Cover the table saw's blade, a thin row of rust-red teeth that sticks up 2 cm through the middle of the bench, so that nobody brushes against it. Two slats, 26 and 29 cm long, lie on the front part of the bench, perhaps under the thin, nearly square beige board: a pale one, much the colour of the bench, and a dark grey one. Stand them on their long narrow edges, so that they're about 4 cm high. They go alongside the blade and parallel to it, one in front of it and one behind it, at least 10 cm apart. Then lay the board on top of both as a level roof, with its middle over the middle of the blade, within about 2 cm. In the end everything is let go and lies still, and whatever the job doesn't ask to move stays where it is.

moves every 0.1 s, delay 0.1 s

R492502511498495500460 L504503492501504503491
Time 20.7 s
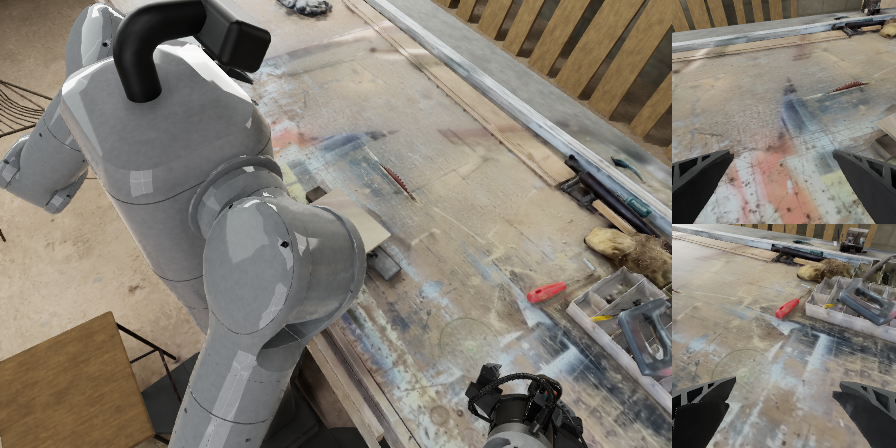C553 R571672307541560569585502447079e468645264 L456668471580557521523503403079e379643384

R484504521495490500460 L508506485502509506491
R476506534493484499460 L513508476502514509495
R471508540491481499460 L514510471503516511500
R467509544490478499466e510483478 L516511468504518512500
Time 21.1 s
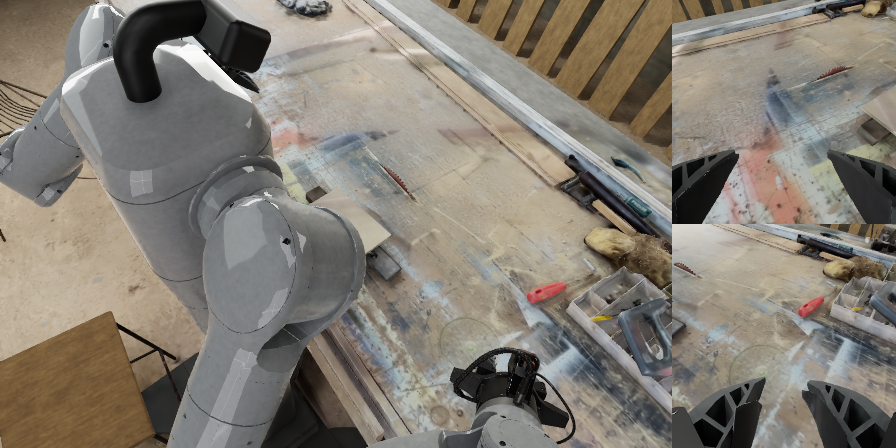C553 R563674318529566569593496464017e469642261 L460671463575565510506508401070e376639387

R465509545490478500483e517482475 L517512466503518512500
R464510545490478500500 L517512466503519512500e486479525
R465509546490477499500 L517512466503519512500e487478531
R466509546490477499500 L516512466503518513500
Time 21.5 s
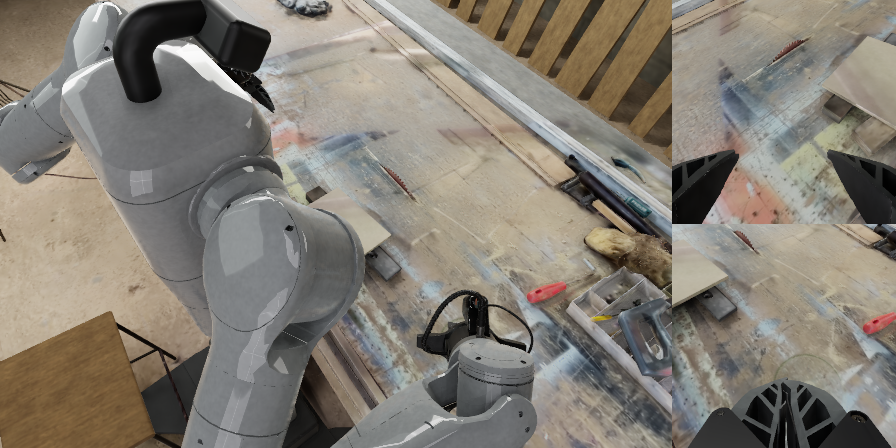C553 R551677333511575566599493491000e477638254 L466675452565576497483511402070e372634395

R466508547491478499500 L516512465503518513500
R466507547491478499500 L516512466504519512500
R466507546491477499500 L517511466503519512500
R468507546491477498500 L517511467503519512500
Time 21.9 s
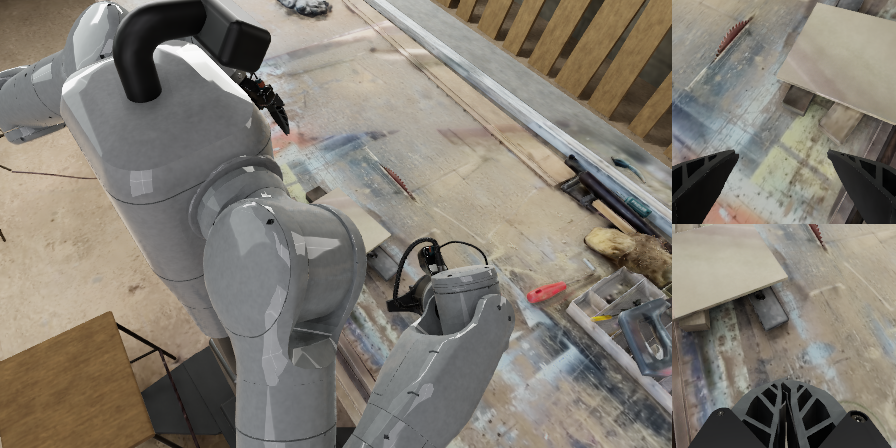C553 R537681351493583555597493523000e498637253 L472680439548587486456510411070e372626411

R469507545490477498500 L517511467504519512500
R470506544491478498500 L516510468504518511500
R474504544492479498500 L515509469503518511500
R478503539494482498500e548504557 L512508475503515510500e543484548
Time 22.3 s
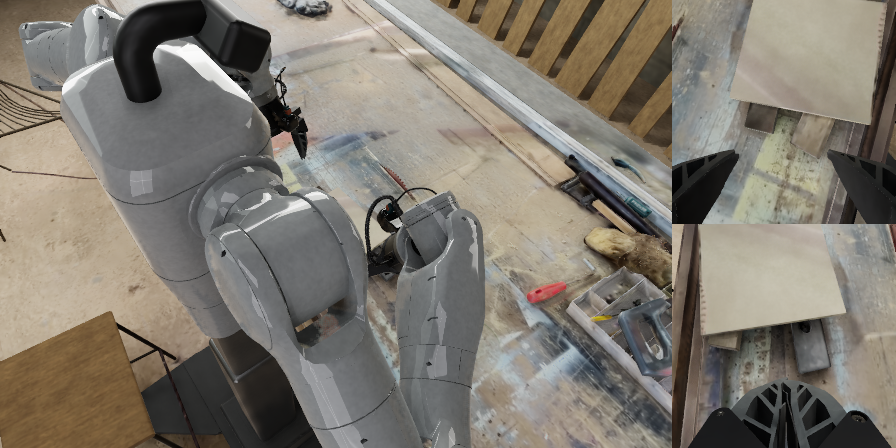C553 R522686370478591536584499555000e527640269 L480685424526594480432503427070e383619435

R482502534495485498500e539498551 L510508482504513508500e539503529
R492501518497492498500 L507504491502507504500
R499499507 L505500496
hold
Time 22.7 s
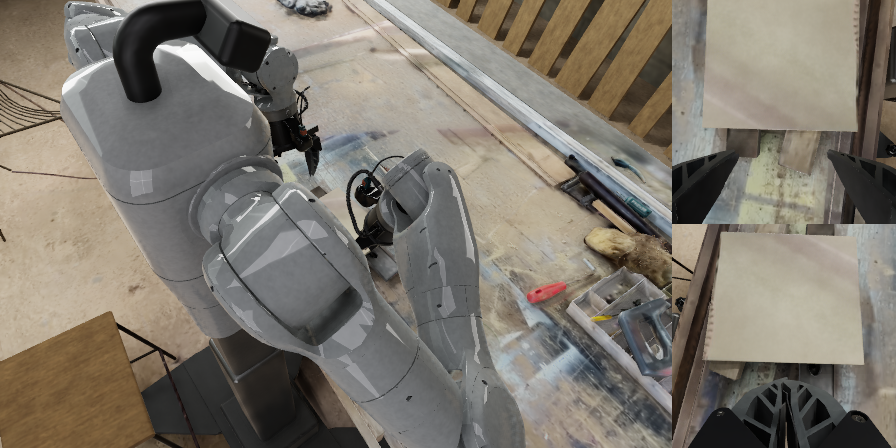C553 R518686378476593529576499565000e538640283 L482687419517597481424500435070e393618445

hold
hold
R499510500 L501509500
R499519500 L501518500500501500500
R496528499499501501500 L501527499
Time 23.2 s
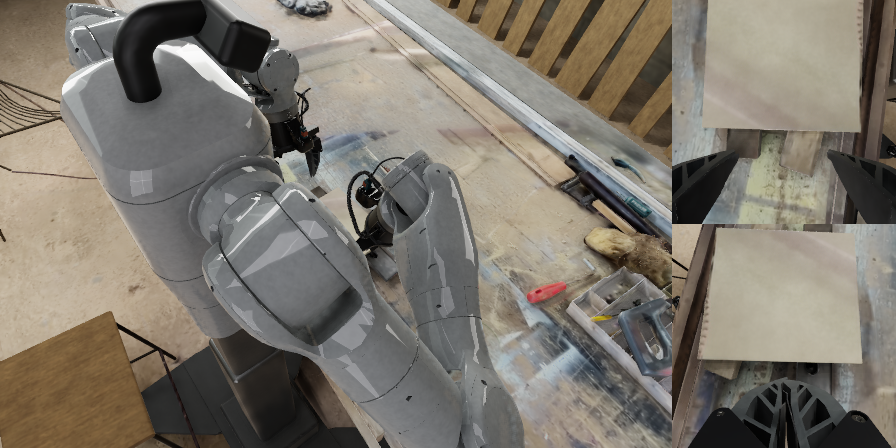C553 R518690378476593529576499565000e536641283 L483690419517597481424501435070e394620444

R496533499 L501531498
R495532499 L500530497
R495528499 L499526497499501501500
R496520499 L499519498
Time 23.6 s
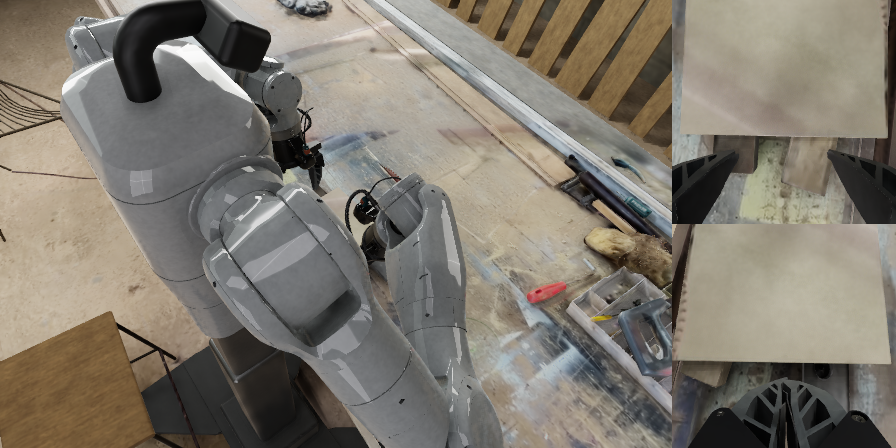C553 R518700378477593529577499564000e533644282 L483700419517597481423501436070e395625442

R497513499500501501500 L499512499
R499508500 L500507500
R499505501 L500506500
R499503501 L500505500
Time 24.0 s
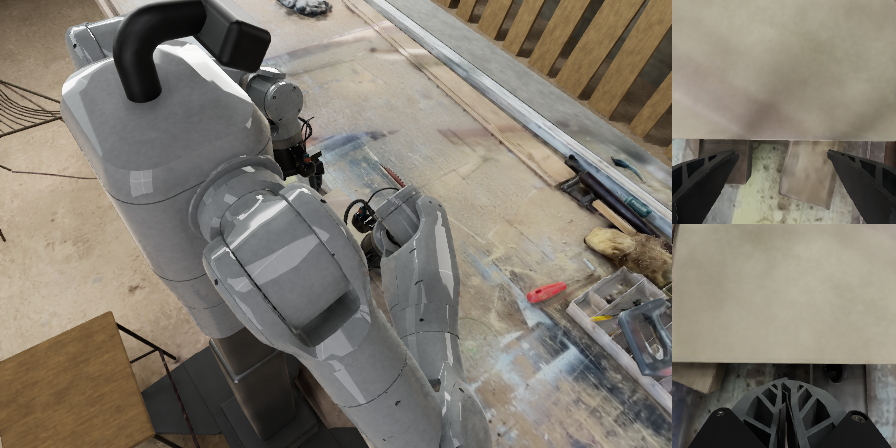C553 R517705378476593529577500564000e530646282 L483704419517597480423500436070e395627441

R499503501 L500503500
Le498505496
Le498505496
hold
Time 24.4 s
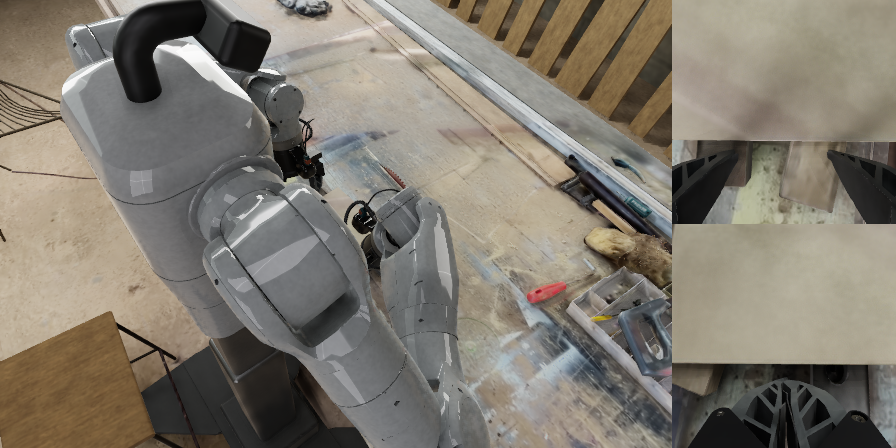C553 R517706378476593529577500563000e530646282 L483705419517597480423500436070e395628441

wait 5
R500500501 L500500498
R499500501 L501500497
R498499503 L503499494
R497499504 L505499491
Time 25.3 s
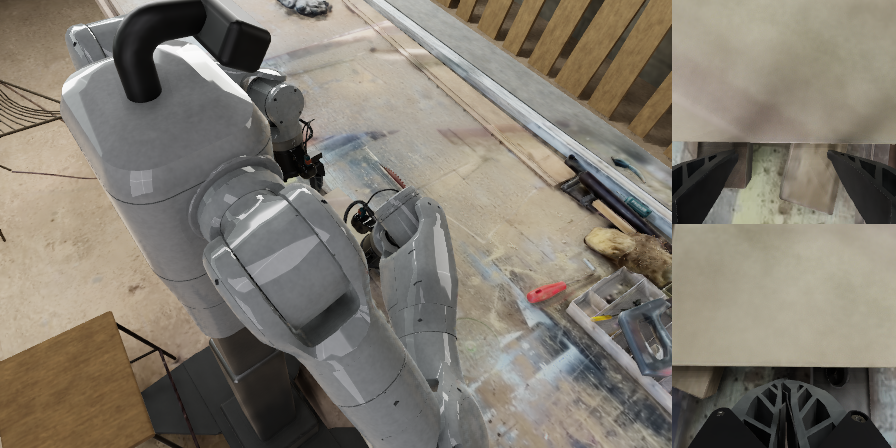C553 R516706379476593529577500564000e530646282 L484705418517597480423500436070e396629440

R496499504 L506499490
R496500503 L506498491
R496499503 L505497491499501499500
R496499502500499500500 L504497491499502499500
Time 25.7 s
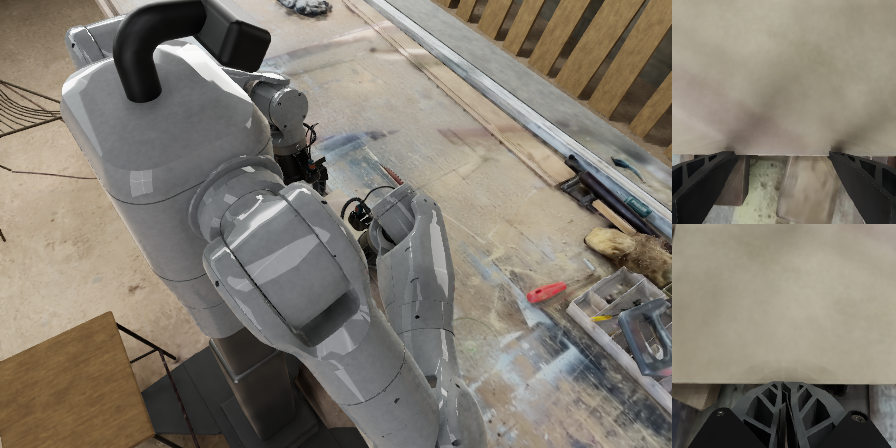C553 R515706380476593529577500564000e530647284 L486705415516597480423500436070e397631440

R495498502 L503496492
R493497503501498501500 L503496491498502499500
R491496504502498502500 L503496491498502498500e498506495
R490495504502498502500 L502496492498502498500e498506494
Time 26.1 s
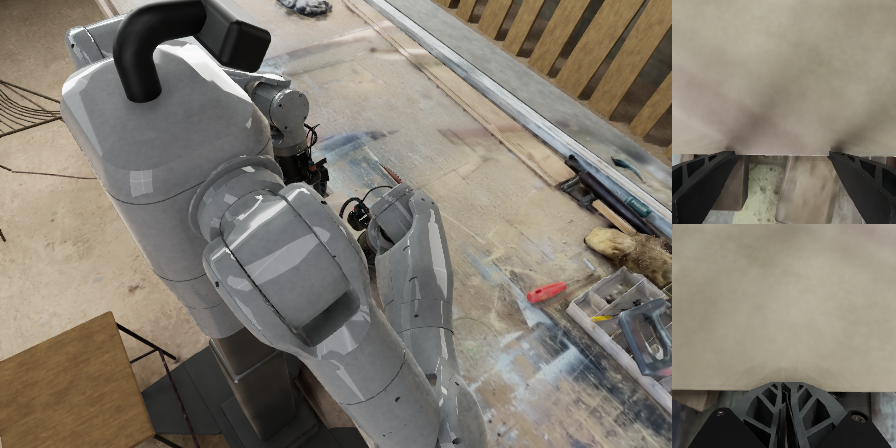C553 R515706380477593529577500564000e530647284 L486705415516597480423500437070e398632440

R491495504 L502496491
R492496504 L503496491
R492496504 L503496491
R492496504 L503496491
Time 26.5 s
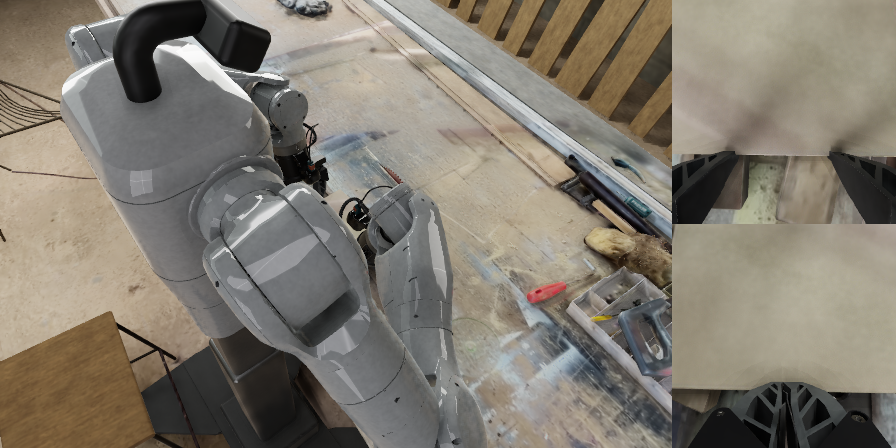C553 R515706380476593529577499564000e530647284 L486705415516597480423500437070e397633439

R492496504 L503496491
R492496504 L503496491
R492496504 L503496491
R492496504 L503496491
R491488503501498502500 L505488487497502499500
R490480503502498502500 L506480484497503499500
R499476499503498502500 L515478481498503498500
R505477494503498502500 L521479478498503498500
R516484487502499502500 L533484472497504497500
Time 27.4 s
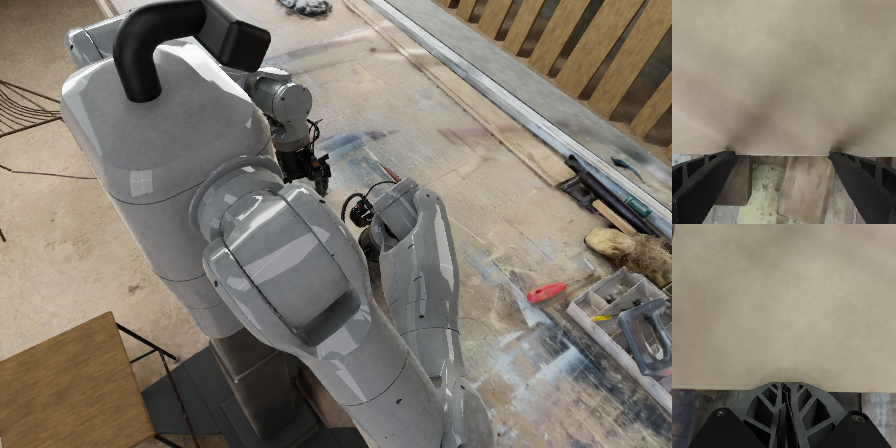C553 R517701378476593529577500564000e531645282 L488700413515597480422499437070e401634440

R522489482502500502500 L541488468497505497500
R526493478 L545492464497505498500
R528496478502500502500 L547493463498505498500e557514503
R528497478502501502500 L547494463498505498500e558509502
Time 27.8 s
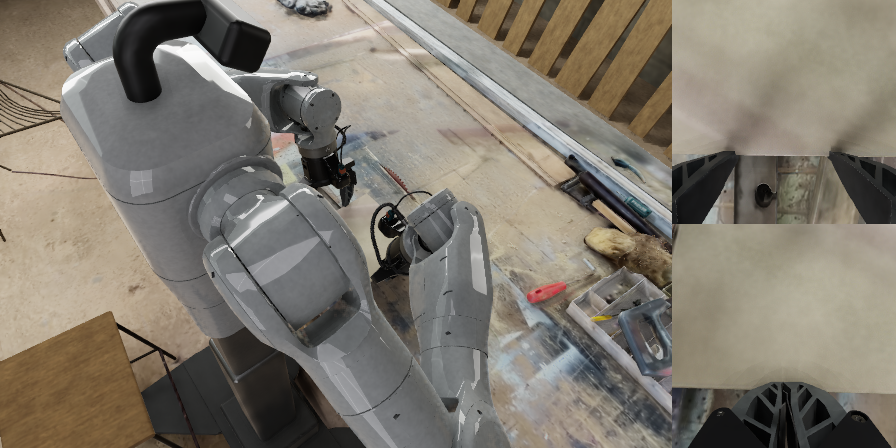C553 R532699368477593530579499562000e533638272 L505698404515597480421500439070e420642440

R527497478501501503500 L547493463498505498500
R527497478501501503500 L547493463497505498500
R528497478502501503500 L547492461496504498500
R527496480503501503500e503481487 L547492463498505499500
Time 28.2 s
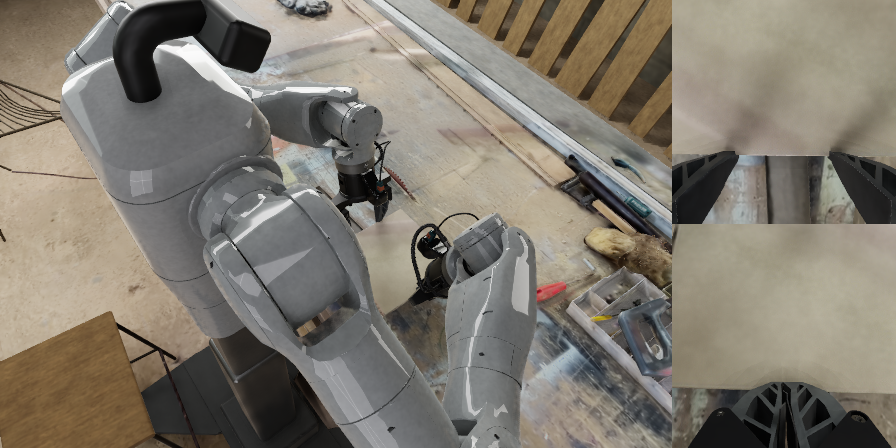C553 R548699357478593531581499559000e534630266 L522698394514597480418500443070e440646436

R528497480502501503500e504483490 L547492462498505498500
R528497481502501502500 L547491462497505498500
R528496482503501502500 L547491462497504498500
R525499485503500503500 L543494463498504498500e545489480
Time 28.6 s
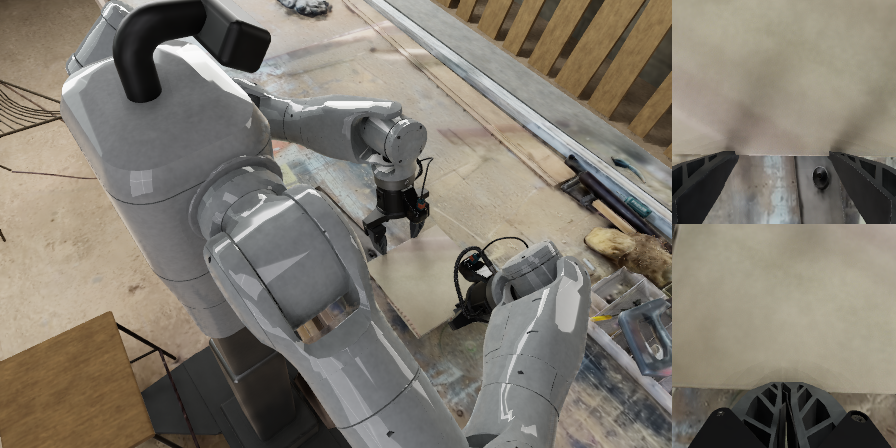C553 R563699347480593531583499556000e535625262 L538698385514597479416500446070e456647429

R521502488502500503500 L538496465498504499500e540488481
R512506496503500503500 L529500472498504499500
R505510501504500503500 L522503475497503498500
R496513507504499503500 L512507480496502498500
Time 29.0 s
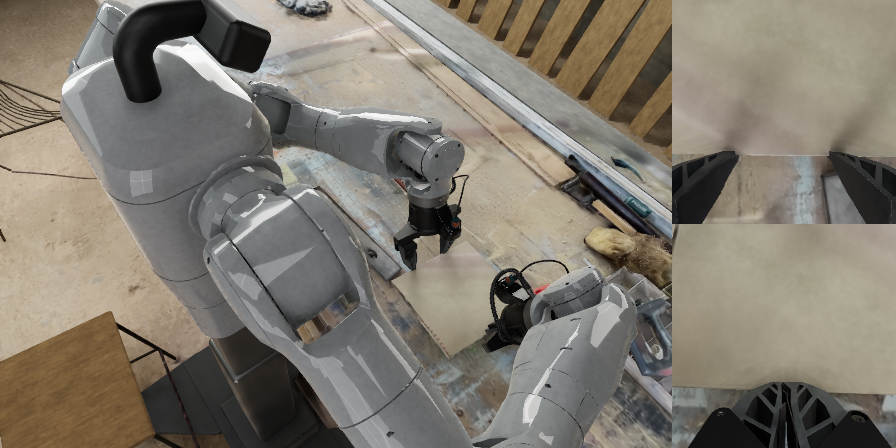C553 R575702339481593532585499553000e536624262 L551701378514597479414501448070e469644422

R490515511503498503500 L506508482496502499500
R487512513503497503500 L502505484497502499500e503500496
R488508513503497503500 L503501484497502499500e503499498
R487504515504497503500e502501503 L503497486497502499500
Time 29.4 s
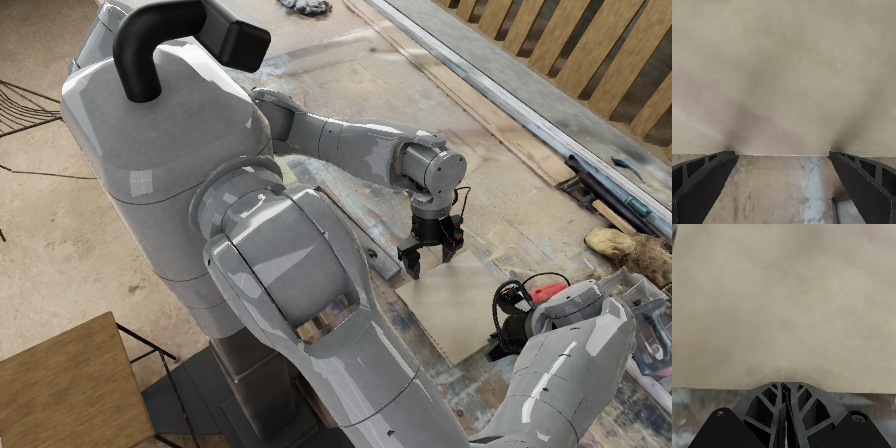C553 R576707338480593532585500553000e535626264 L552707377514597479415500448070e470645420

R488502514504498502500e502500502 L504495485497502498500
R488499512503498502500 L504492483497502498500
R487498512503498503500 L503491483497503498500
R487497512503497503500 L503490483496503498500
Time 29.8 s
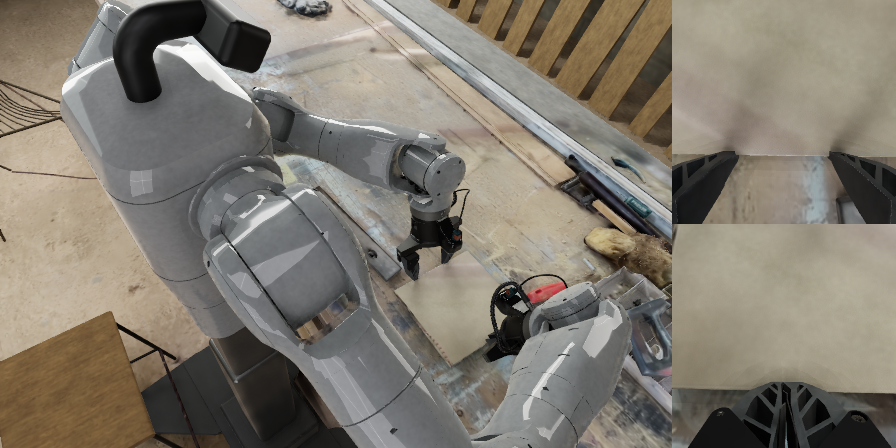C553 R576709339481593532585499553000e536626264 L552708377514597479415501448070e470645420

R487497512503497503500 L504490483496502498500
R488497512503497503500 L504490483497502498500
R487498512503498503500 L503490483497502498500
R487498512503498503500 L503490483497503498500
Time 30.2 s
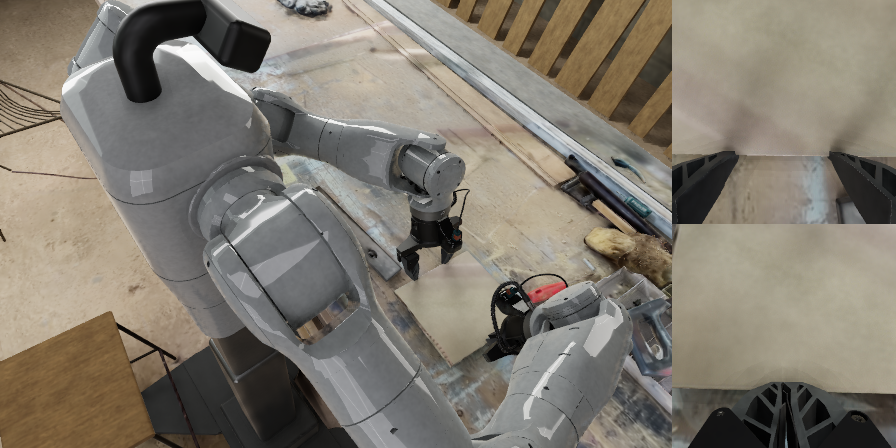C553 R576708339481593532585499553000e536626264 L552708377514597479415501448070e469645420

R487498512503498502500 L504490484497503498500
R487498512504498502500 L504490484497503498500
R488497513504497503500 L504490484497502498500
R488496513503497503500 L504490484497502498500
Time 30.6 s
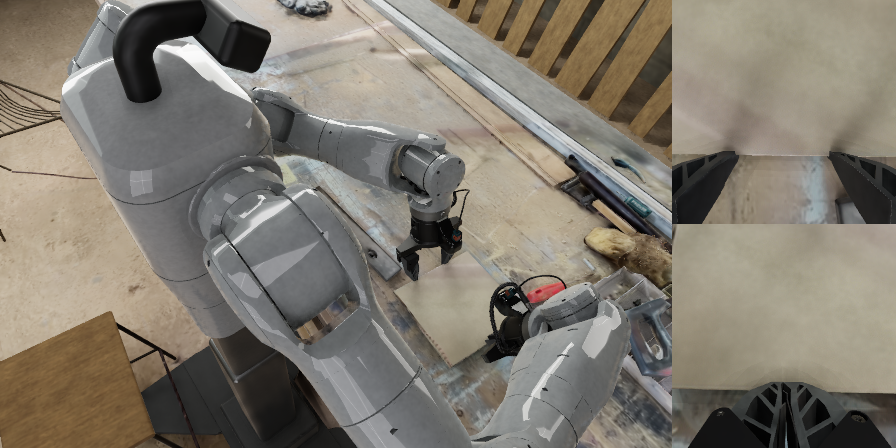C553 R576709338481593532585499553000e536626264 L552708377514597479415501448070e469646420

R488497513503498503500 L504490484497502498500
R488498513503498503500 L504490484497502498500
R488498513503498503500 L504490484497502499500
R489499511503498502500 L503492486497502499500
